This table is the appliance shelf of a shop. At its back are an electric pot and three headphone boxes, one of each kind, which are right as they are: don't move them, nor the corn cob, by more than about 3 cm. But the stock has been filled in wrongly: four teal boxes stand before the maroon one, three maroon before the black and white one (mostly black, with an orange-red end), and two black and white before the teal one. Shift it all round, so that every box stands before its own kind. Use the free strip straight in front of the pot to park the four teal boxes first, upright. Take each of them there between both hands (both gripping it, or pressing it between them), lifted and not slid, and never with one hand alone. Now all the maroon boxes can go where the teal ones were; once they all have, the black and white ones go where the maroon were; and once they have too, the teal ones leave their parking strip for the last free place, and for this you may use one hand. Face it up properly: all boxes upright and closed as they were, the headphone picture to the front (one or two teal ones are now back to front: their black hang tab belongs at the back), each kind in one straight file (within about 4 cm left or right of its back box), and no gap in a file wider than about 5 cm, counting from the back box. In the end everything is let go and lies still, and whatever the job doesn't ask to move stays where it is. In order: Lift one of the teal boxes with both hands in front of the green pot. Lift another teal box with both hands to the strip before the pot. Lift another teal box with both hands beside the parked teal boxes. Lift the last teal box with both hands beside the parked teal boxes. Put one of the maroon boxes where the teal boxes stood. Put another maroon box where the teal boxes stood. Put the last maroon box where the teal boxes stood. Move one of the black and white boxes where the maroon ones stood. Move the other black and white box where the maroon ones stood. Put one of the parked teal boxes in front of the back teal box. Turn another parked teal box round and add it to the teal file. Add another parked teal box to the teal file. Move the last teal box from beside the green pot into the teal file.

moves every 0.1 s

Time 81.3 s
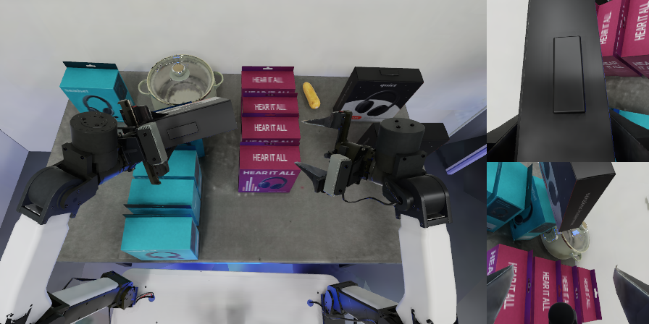C564 R538628324428544553504426568087 L475631334552551568519571432062

R490492490505490497500 L566495491508524503490
R496493494504496499500 L560493493508521501490
R499493496503499500500 L546488495508515498490
R500493496 L535486497508511497490
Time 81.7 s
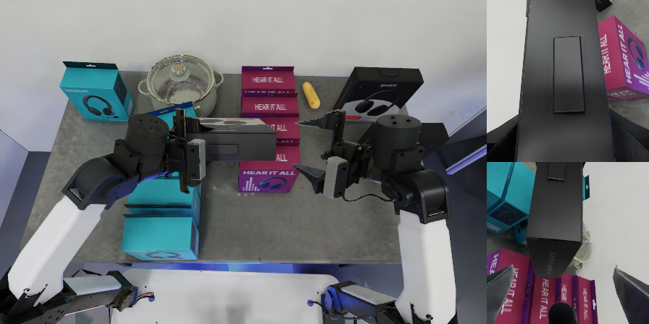C564 R536627323426545549498425566087 L495637330563556554497571430062

R500494497 L519482499507506495490
R500495497 L510479501507503494490
R500495498 L505479502506502494490
R501496499 L505478502506502494490
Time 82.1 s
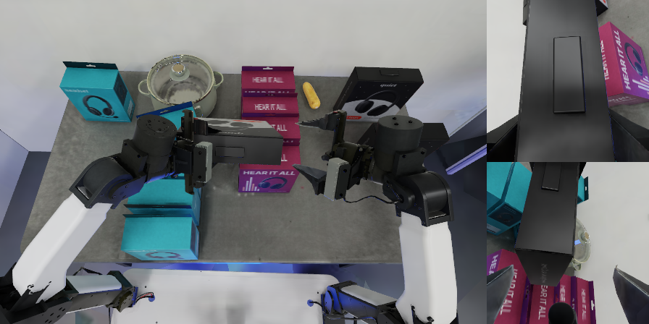C564 R536626322425544549498424566087 L497637329564556553494572431062

L505479501506502494490
L505481501506502494490
L504484501505501495490
L503489500503501497490
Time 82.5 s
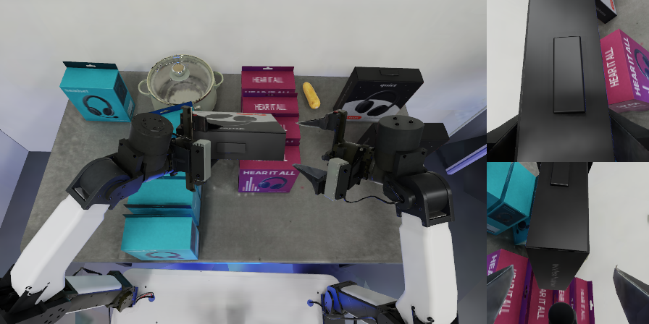C564 R536626322425544550498424565087 L498633330567551554497575434062

L502495500
L501498500
hold
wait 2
R489502504500502499500
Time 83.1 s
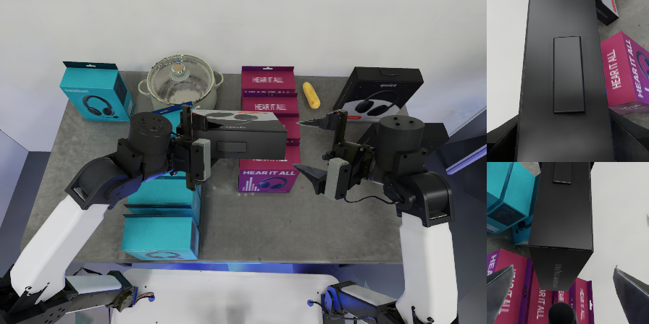C564 R536626322426544550498424565087 L498632329567550554497575434062

R478505508500505498500
R468507510500507498500
R463509511499507497500
R465508510499506498500
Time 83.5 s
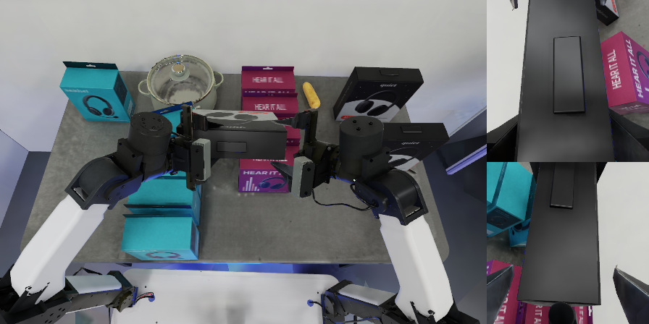C564 R523628325430547554498423564087 L498632329567550554497575434062

R469508508499505498500
R473505506499503499500
R475504506
R478503505499502500500
